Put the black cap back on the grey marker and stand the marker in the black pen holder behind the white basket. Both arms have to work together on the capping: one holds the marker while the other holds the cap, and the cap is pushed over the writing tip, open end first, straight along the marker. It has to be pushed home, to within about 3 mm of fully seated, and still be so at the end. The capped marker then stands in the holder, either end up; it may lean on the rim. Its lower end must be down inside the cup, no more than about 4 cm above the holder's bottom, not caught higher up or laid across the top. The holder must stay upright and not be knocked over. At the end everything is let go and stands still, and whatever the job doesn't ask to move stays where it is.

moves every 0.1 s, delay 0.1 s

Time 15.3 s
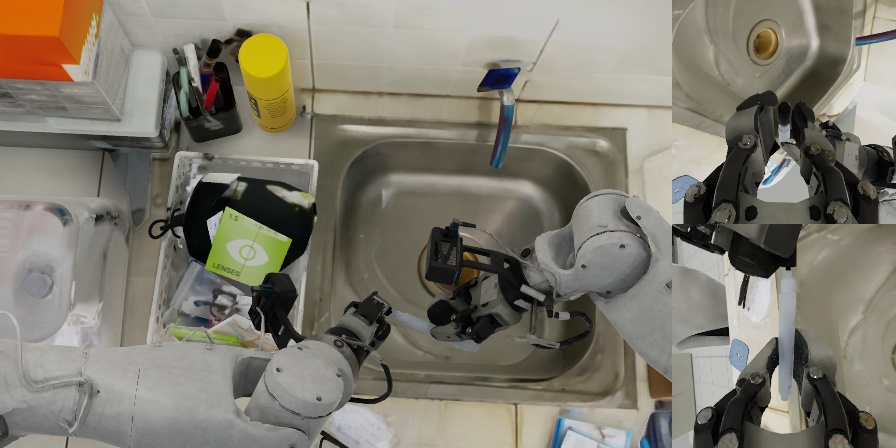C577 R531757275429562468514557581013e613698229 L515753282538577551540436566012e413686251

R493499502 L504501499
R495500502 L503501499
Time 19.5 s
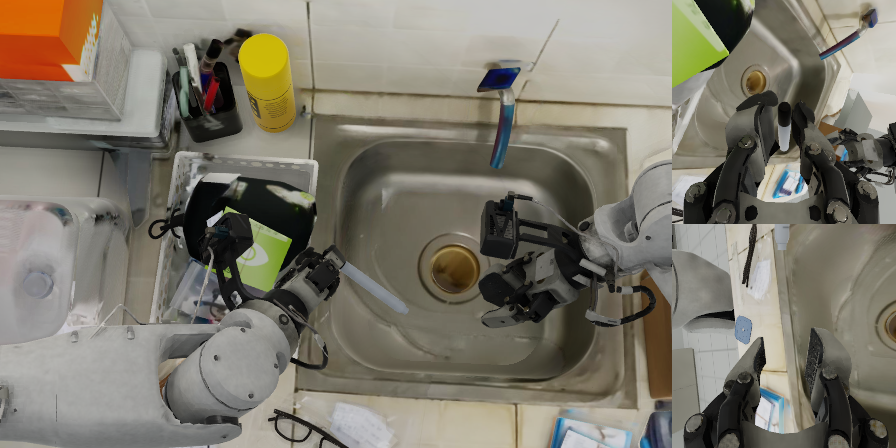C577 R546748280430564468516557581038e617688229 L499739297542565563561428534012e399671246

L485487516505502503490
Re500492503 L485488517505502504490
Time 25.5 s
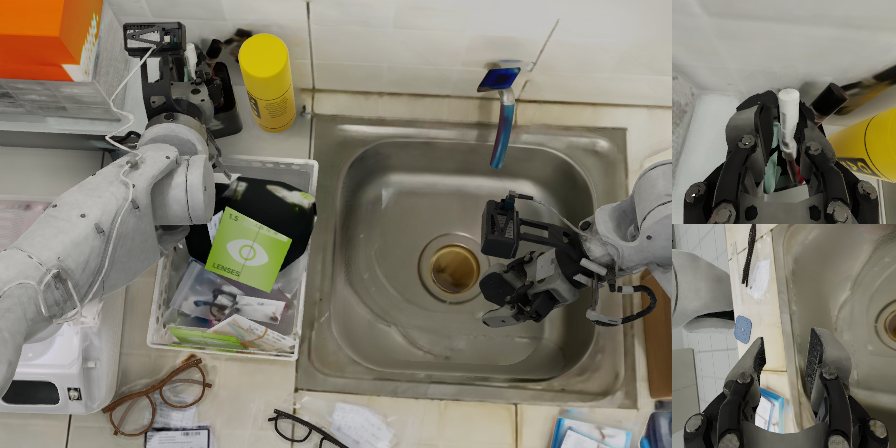C577 R546748280430564468516557581038e617683231 L453750365499549587600496503012e418674255

hold
hold
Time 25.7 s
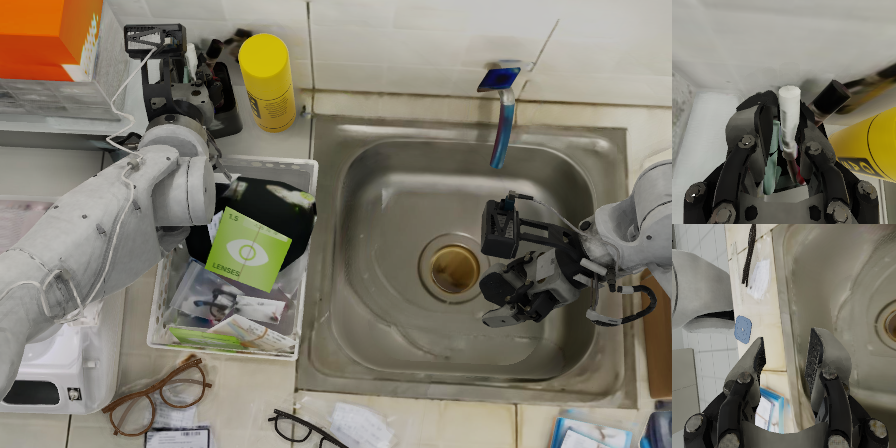C577 R546748280430564468516557581038e617683231 L453751365499549587600496503012e418675255

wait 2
L500501500500501500514
L500501500500501500513
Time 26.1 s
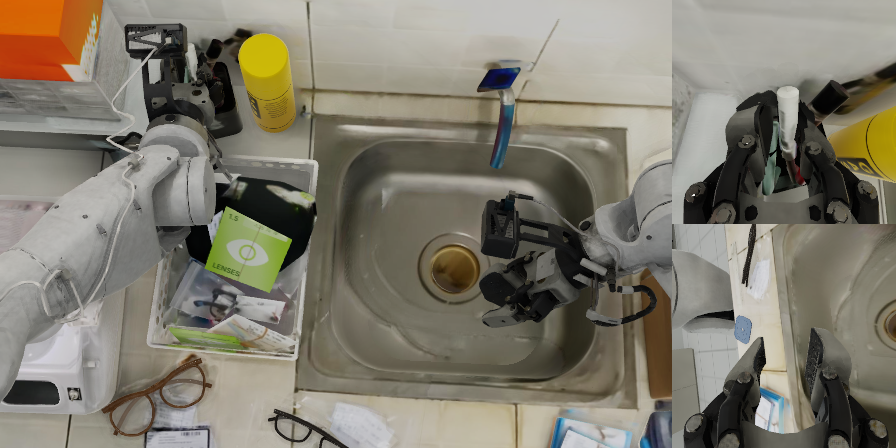C577 R546748280430564468516557581038e617683231 L454751365500549587600496502012e418675255

L499501500500500500510
L498501499
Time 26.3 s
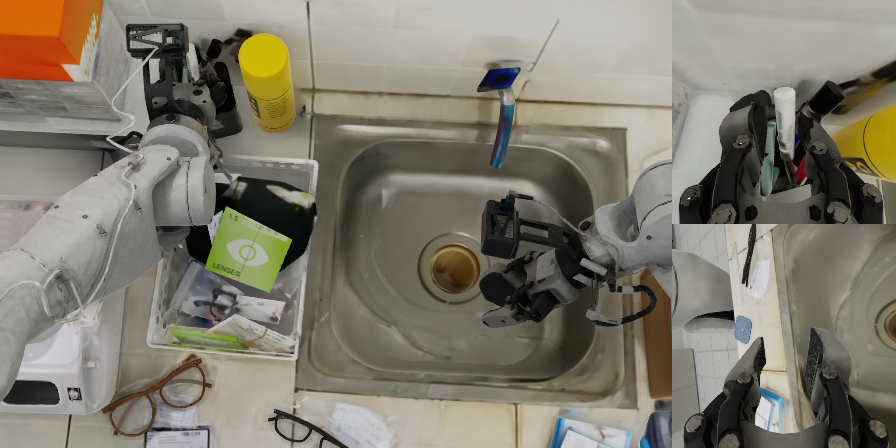C577 R546748280430564468516557581038e617683231 L454751365500548587600496502023e418675255

hold
hold
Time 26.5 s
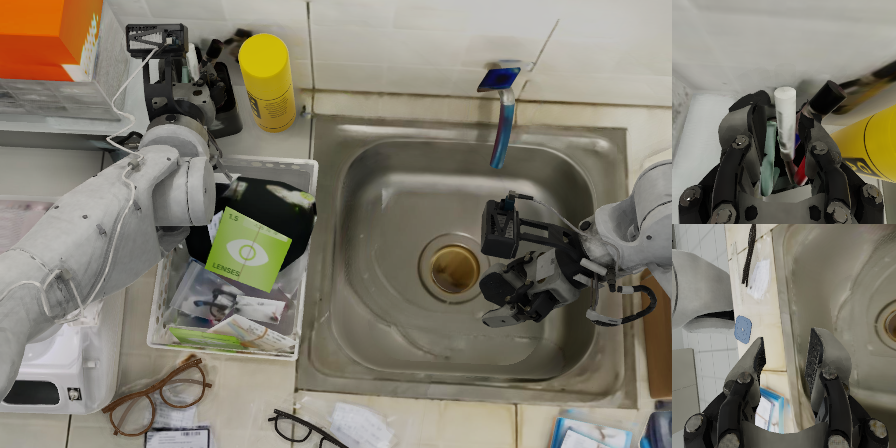C577 R546748280430564468516557581038e617683231 L454751365500548587600496502023e417674255

hold
L498494495
L499488489
L500477482500500500506
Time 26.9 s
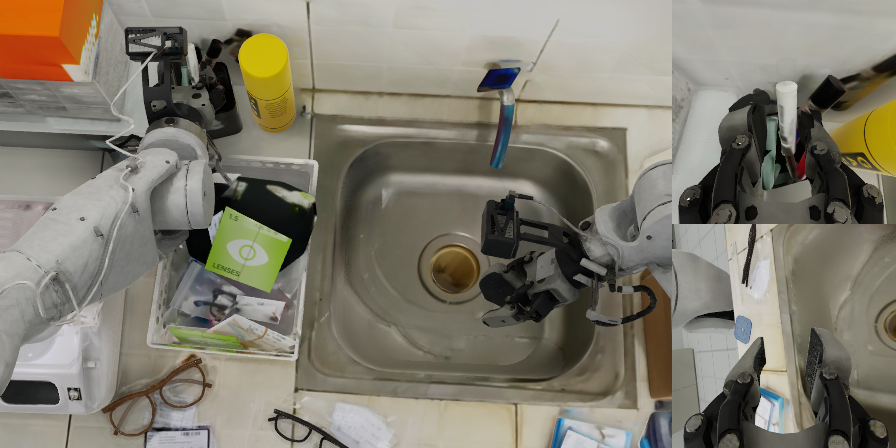C577 R546748280430564468516557581038e617683231 L453749363500549587600496502023e415672254

L501470476500500500506
L502465474501500499524
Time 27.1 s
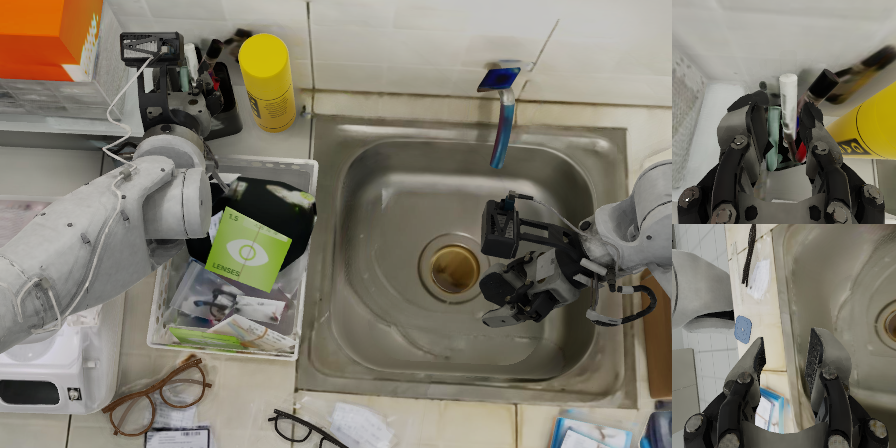C577 R546748280430564468516557581038e617683231 L453746359500549587600497502027e412670253

L502465473500500499521
L502471477500500499528
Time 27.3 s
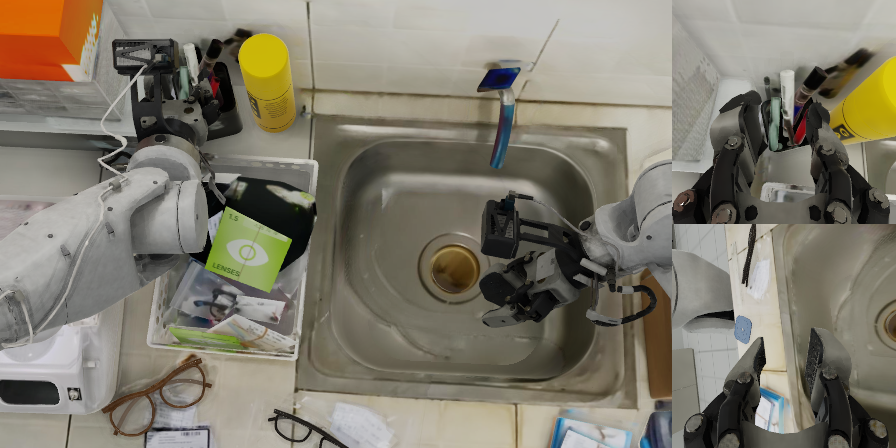C577 R546748280430564468516557581038e617683231 L453737352499549587600497503048e406664250

L502475482501501499518
L501487490500500500510
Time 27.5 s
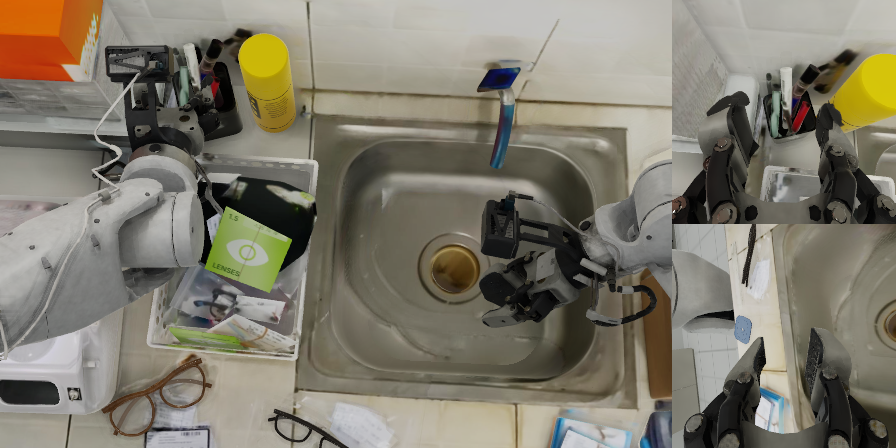C577 R546748280430564468516557581038e617683231 L453733348500548587600496502064e403661249

L500495498
hold
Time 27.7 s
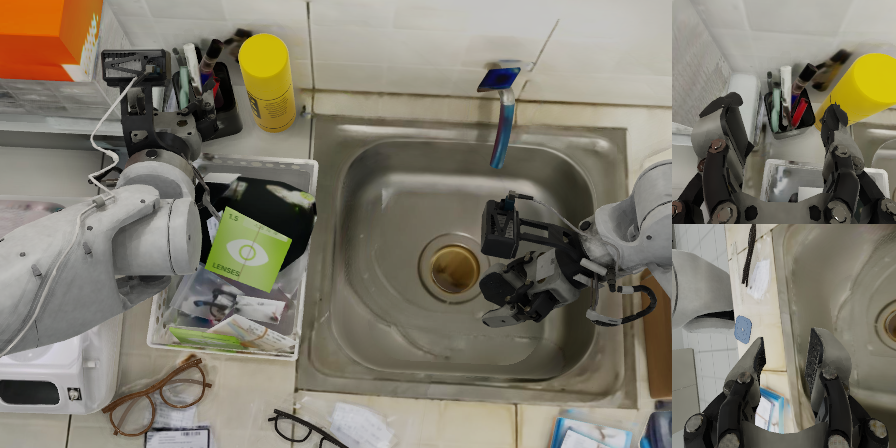C577 R546748280430564468516557581038e617683231 L453731348500548588600496502065e402660248

hold
hold
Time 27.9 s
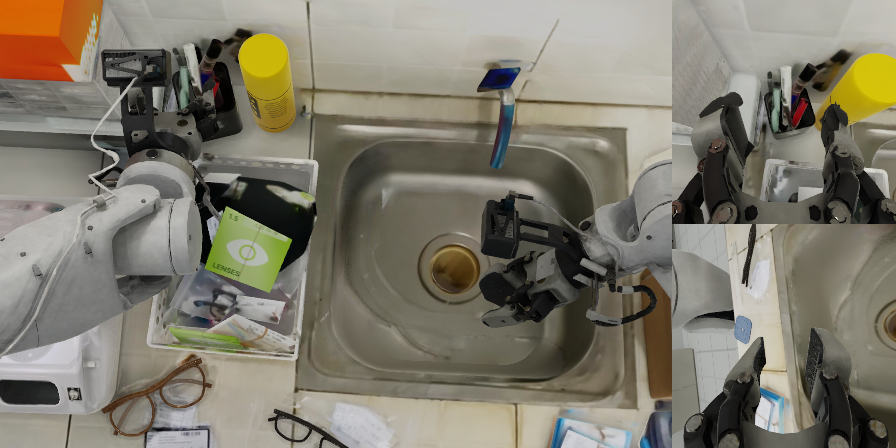C577 R546748280430564468516557581038e617683231 L453731348500548588600496502065e402660248

hold
hold
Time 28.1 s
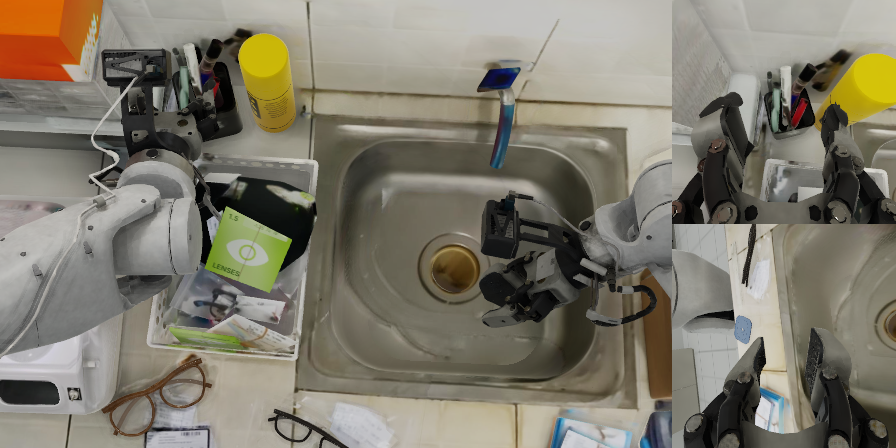C577 R546748280430564468516557581038e617683231 L453731348500548587600496502065e402660248

hold
hold
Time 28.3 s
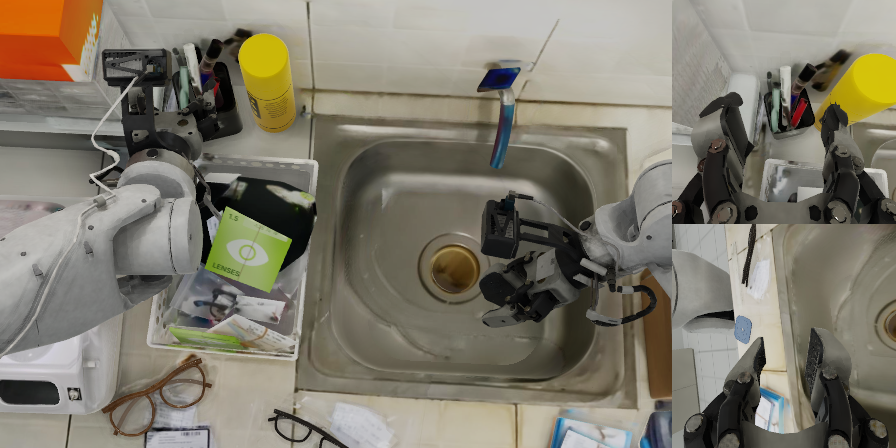C577 R546748280430564468516557581038e617683231 L453731348500548587600496503065e402660248

hold
hold
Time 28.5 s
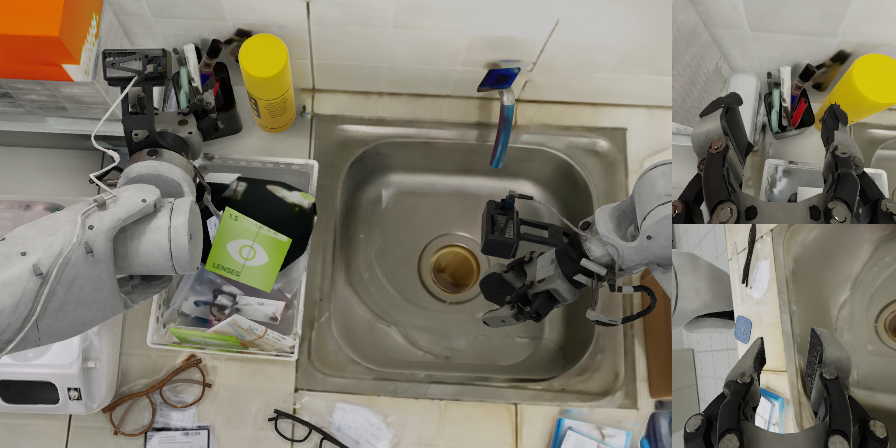C577 R546748280430564468516557581038e617683231 L453731348500548587600496503065e402660248

hold
hold
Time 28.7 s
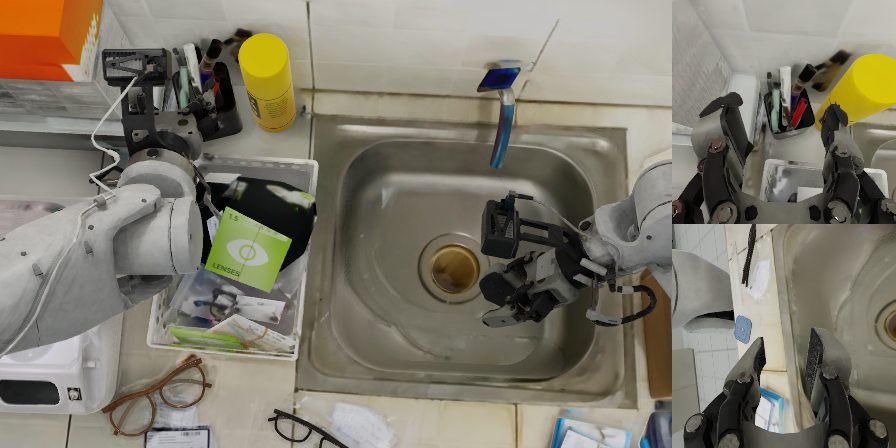C577 R546748280430564468516557581038e617683231 L453731348500548587600496503065e402660248

hold
hold
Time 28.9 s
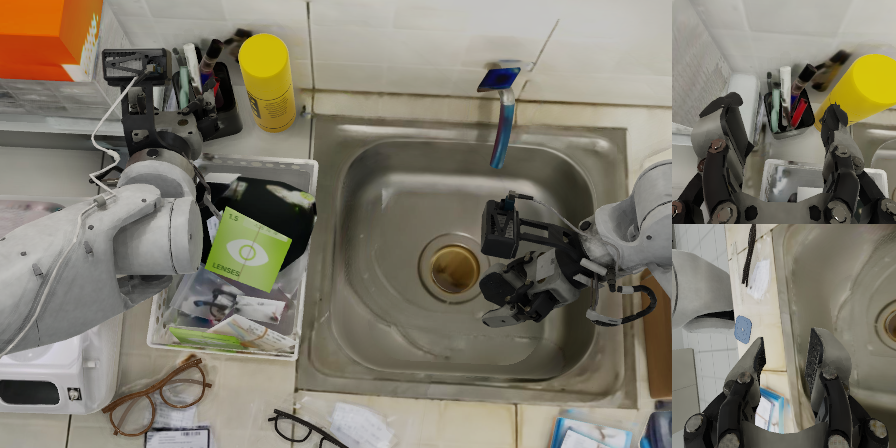C577 R546748280430564468516557581038e617683231 L453731348500548587600496503065e402660248

done
